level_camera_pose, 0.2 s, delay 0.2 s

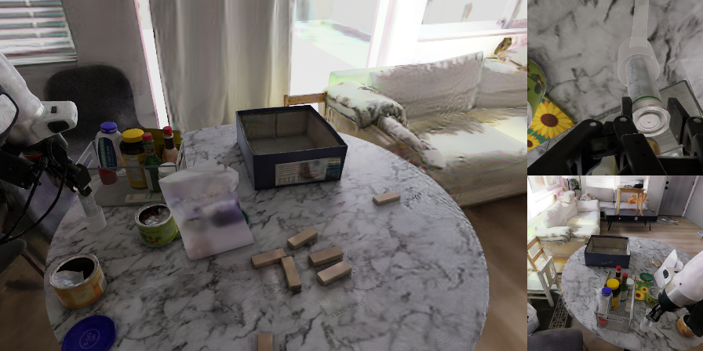R -410 452 599, 12 96 24, -90 0 44, 33. Camera 571, 0 57 82, 100 -1 0
R398613400512596524410500544033

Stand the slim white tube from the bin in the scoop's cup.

R398618400512596524410500544000
